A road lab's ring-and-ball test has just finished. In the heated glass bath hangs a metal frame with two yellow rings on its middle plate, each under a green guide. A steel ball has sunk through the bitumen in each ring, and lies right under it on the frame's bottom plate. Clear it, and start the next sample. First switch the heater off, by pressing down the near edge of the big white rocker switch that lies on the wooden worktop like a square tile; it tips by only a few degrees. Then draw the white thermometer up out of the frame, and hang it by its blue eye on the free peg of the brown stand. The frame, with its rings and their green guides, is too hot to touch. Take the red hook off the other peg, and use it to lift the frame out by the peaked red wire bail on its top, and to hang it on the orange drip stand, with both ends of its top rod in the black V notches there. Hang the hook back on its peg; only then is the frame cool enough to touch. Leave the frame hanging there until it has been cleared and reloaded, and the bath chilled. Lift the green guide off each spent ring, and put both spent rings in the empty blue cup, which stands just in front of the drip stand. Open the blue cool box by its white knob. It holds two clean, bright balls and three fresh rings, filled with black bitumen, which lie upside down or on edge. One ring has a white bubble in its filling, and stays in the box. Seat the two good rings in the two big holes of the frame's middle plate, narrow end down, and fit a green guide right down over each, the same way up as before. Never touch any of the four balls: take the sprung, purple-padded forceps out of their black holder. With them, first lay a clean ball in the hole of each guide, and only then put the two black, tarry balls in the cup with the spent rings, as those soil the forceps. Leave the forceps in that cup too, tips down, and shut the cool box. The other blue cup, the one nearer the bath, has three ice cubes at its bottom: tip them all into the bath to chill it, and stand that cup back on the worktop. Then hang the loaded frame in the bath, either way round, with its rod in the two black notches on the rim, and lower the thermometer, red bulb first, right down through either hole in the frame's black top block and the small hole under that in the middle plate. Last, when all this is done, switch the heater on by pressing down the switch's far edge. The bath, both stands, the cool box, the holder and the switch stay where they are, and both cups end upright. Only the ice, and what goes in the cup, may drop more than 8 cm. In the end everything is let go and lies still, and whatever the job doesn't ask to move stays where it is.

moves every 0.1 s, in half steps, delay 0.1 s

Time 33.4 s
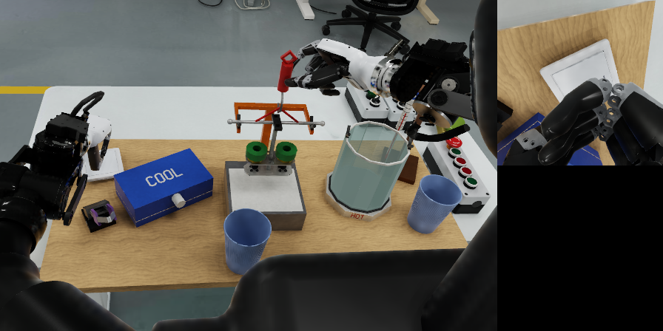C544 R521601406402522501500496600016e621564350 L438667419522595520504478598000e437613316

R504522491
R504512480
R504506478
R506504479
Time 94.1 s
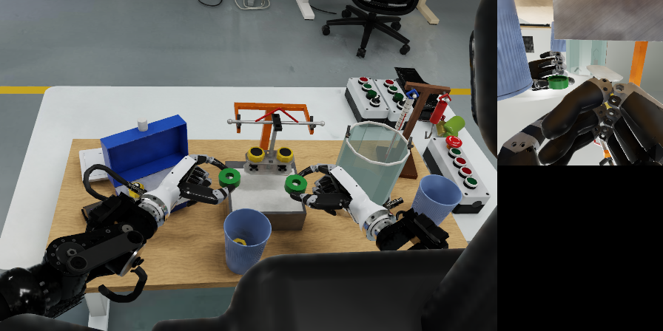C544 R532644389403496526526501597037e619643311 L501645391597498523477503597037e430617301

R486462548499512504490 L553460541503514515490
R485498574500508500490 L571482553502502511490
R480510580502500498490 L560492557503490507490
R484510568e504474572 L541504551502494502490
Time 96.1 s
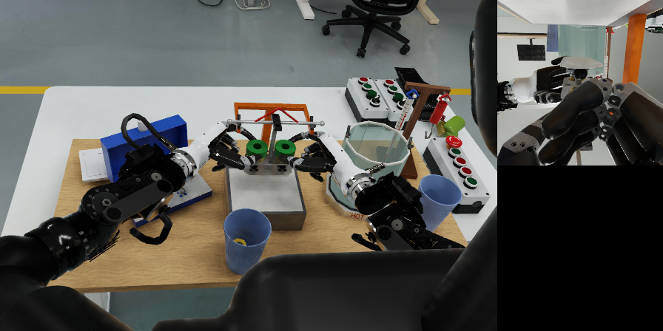C544 R527641407405495532532501595037e611641323 L514641406598505517483502598037e438616315

hold
hold
hold
R500496500 L500496500
R500494500 L500490500
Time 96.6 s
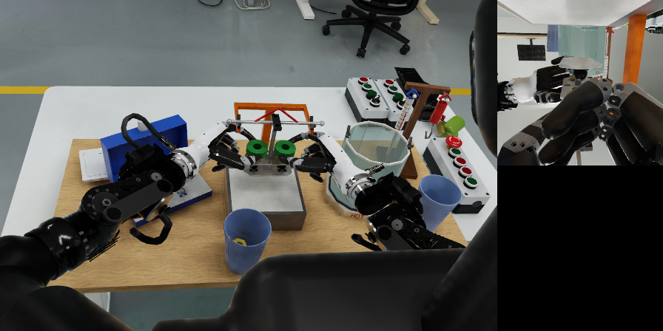C544 R527641407405495532532502595037e611640323 L514641406598505517483502599037e438616315

R502494500498500498490 L498492498
R504496501e515488517 L496494497498500498490
R504500501e515488515 L498502498
R505506503 L498510500
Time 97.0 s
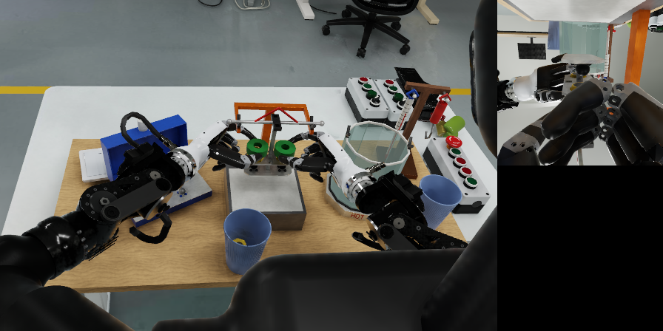C544 R527640407405496532531503595037e612639325 L514640405598505517483503599037e438616315

R502508500 L498508500
R500510500 L500510500
R500512500 L502512498
R500510498 L502510498
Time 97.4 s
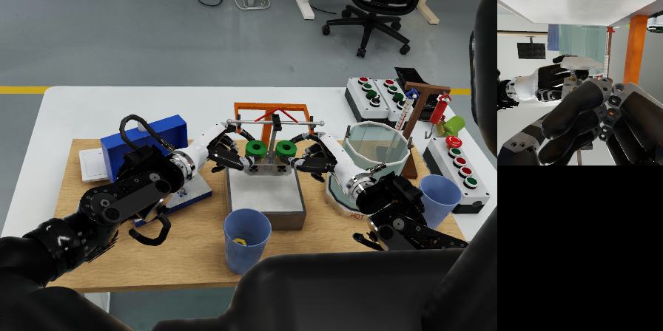C544 R528642407405496532532502595037e613639325 L513641406598504517483503599037e438616315

R498506498 L500506500
R498504498e505496507 L500504500
R498504498e505496507 L500504498
R502504500 L500504498
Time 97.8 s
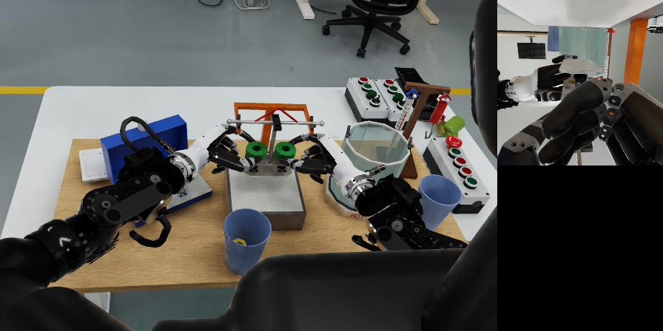C544 R528642407405495532532502595037e613639325 L513641406598504517483503599037e438617315

R502506500 L500504498
R502504500
R500500500 L500500500
hold
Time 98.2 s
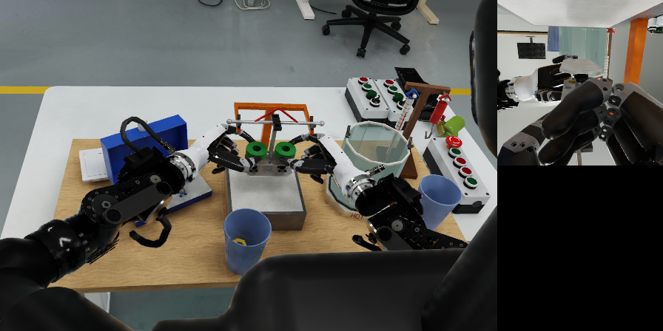C544 R528642407405495532531502595037e613638326 L514641406598504517483503598037e438617315

L500498500
hold
hold
hold
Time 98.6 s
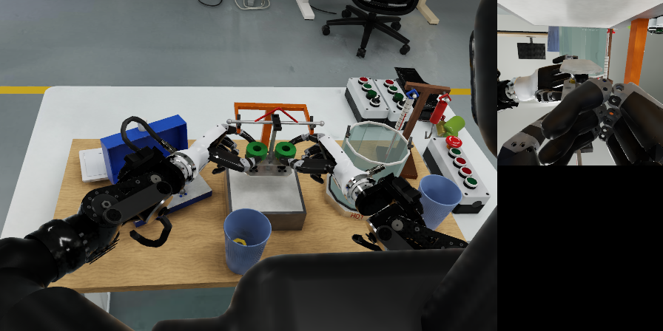C544 R528642407405496532532502595037e613638326 L514641406598504517483503598037e438616315

R500500500502500500527 L500498500500500500527
R500500500502500500527 L500498500500500500527
R500500500500500500519 L498498500500500500518
R500496500500500500506 L498498502502500498505
hold
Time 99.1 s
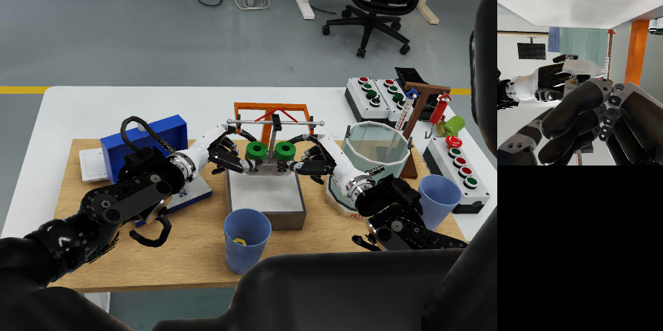C544 R528643407405496532532502595054e613638326 L513641405598504517483503599054e438616315

R498496500
hold
R518500490502500502506 L478496496500500502506
R539502481502502502506 L457492491502502502506
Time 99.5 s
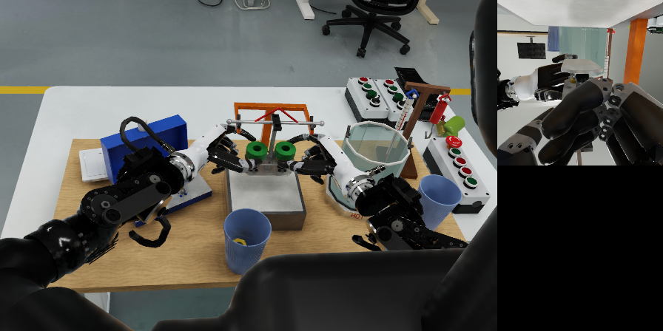C544 R528641406405495531531502595056e615639324 L512641405599505516484503599056e437615314

R551520470497510505506 L435496487515512526493
R551530459496514507505 L428506481525524546491
R560550439494516511507 L421506478529528557495
R573558425493520513506e519532369 L418506473530530561500
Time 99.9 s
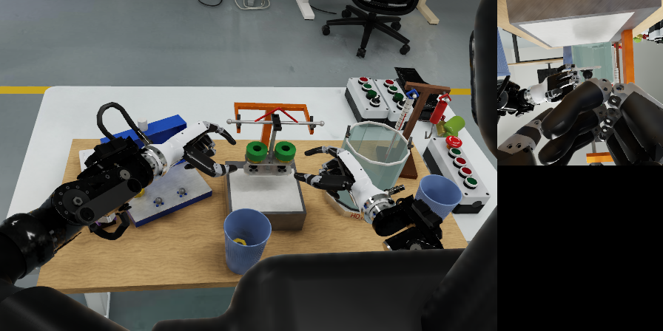C544 R539645398409489539539504592061e621642312 L499643400595532503501485599053e431607310

R585566415491524513508e515524348 L409504467528530561500
R586570407489524516507 L402504461526528562500
R597562414490520510508 L398504459524530564500
R603556417489518504507e527466369 L401502457522532562500
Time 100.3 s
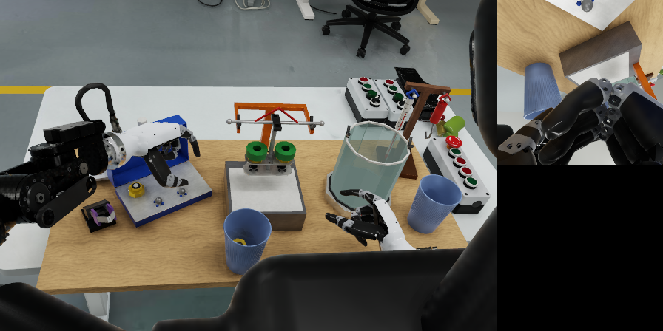C544 R557656381417482553552512585068e626642286 L480645392569572493535475590053e425596304

R613542427492514498509e527454377 L403504458522532562500
R609540426489508496508 L406506458522534562500
R616528450491504486510 L416506462525536558500
R619518469492500478508e549432449 L423508466525538556500
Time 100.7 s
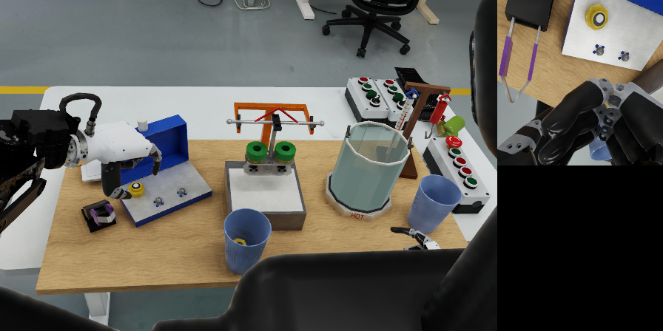C544 R580661370421487560559513580078e635632269 L460647383527596496567484573053e422588297

R618508502493494472510e548442477 L435518470522538551500
R616508524490492469508 L442526476521536547500
R604504560490492467508 L466540487511520527500
R591510582490492467506 L487552495501504506500
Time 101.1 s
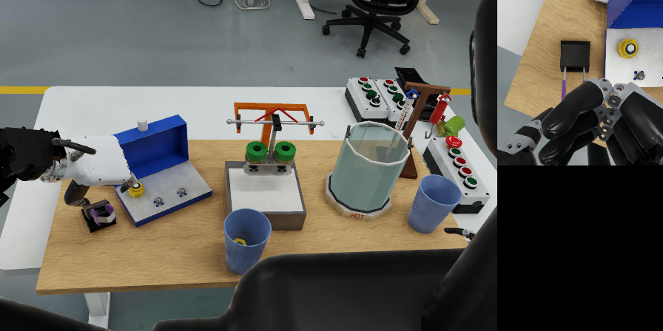C544 R605663375418507557558506581087e646623269 L448653379496600508584499554053e421585293

R577504593494494470500 L496536497
R568504596495496473500 L499514496
R528512571499498484500
R495522546501500494500
